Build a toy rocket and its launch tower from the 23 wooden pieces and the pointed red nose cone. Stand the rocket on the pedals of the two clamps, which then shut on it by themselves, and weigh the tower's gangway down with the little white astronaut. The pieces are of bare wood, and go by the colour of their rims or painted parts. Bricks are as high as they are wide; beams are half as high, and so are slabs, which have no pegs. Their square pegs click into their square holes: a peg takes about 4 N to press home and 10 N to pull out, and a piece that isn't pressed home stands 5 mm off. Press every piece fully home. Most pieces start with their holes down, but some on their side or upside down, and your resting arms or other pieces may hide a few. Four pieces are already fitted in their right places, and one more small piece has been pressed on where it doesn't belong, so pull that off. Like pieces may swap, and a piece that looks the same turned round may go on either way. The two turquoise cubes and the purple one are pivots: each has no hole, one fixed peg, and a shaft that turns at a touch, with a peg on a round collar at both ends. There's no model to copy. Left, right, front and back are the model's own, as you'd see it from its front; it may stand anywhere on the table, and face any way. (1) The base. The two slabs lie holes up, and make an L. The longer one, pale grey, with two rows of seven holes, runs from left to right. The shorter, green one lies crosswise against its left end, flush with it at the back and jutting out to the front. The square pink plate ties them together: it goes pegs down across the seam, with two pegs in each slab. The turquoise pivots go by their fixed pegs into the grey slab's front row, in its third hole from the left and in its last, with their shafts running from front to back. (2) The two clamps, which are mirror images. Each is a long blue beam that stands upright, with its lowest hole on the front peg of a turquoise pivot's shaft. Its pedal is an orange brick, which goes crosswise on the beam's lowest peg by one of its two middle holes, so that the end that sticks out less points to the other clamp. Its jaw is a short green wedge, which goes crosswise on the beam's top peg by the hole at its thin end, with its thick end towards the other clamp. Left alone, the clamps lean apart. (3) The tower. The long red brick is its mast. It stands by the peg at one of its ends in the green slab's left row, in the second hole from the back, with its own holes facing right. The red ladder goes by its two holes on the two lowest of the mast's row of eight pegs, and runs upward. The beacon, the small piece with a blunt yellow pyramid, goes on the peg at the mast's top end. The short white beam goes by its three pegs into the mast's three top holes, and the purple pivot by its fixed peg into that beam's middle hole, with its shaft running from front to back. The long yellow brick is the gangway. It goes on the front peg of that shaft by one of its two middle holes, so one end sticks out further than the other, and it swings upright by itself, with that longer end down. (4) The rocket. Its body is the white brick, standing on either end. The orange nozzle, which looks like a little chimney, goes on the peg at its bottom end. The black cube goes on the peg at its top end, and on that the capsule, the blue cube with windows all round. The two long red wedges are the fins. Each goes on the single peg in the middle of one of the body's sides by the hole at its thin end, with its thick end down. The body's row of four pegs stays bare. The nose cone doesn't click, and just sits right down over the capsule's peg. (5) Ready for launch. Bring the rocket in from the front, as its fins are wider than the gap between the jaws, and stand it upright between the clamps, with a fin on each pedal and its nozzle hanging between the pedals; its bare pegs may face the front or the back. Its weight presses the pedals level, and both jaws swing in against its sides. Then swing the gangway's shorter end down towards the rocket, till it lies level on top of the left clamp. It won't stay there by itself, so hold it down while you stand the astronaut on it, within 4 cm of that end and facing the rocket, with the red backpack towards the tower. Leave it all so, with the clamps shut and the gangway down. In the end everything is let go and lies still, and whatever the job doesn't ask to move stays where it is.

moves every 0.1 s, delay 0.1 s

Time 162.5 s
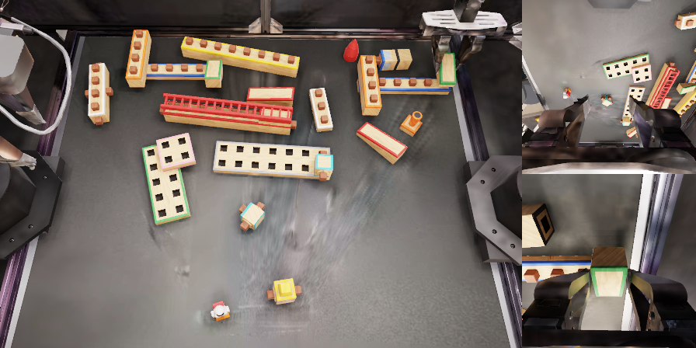C566 R595671387500597475400501502031 L429612312531595500501500600050

R500489502
R500490503
R500493504503501501490
R499496504503501501490
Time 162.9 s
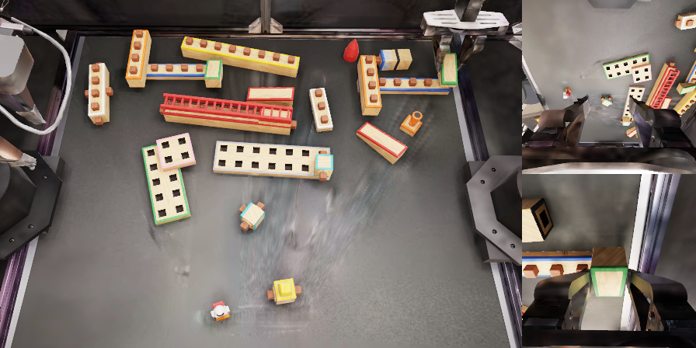C566 R595671386500596474400501502031 L429612312531595500501500600050

R500497504
R500498503
R500497502
R500497501
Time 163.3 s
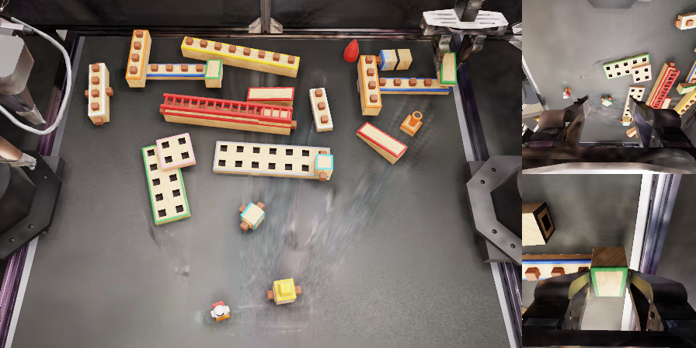C566 R595671387500597475400501502031 L429612312531595500501500600050

R501497501
R501497501
R500496501
R501497501
R501497501
R501498501
hold
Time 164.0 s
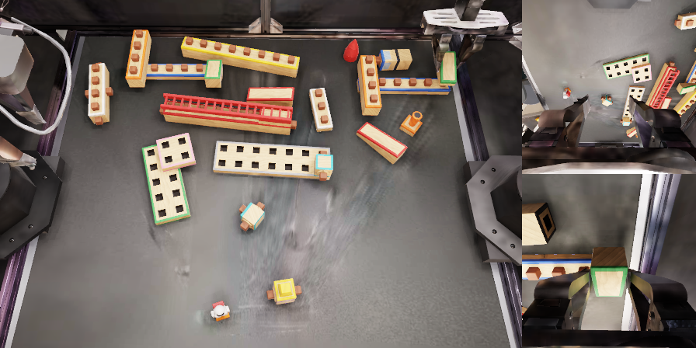C566 R595670387500597476400500502031 L429612312531595500501500600050

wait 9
R501501500
R500502500
R500502500
R500503499
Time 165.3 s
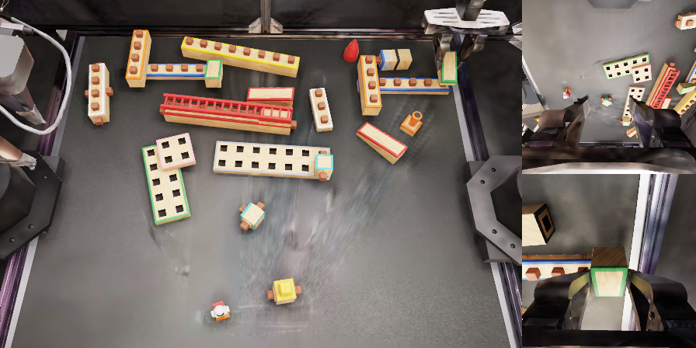C566 R595670387500597477400500502031 L429612312531595500501500600050

R500503499
R500503499
R501503500
R500504499
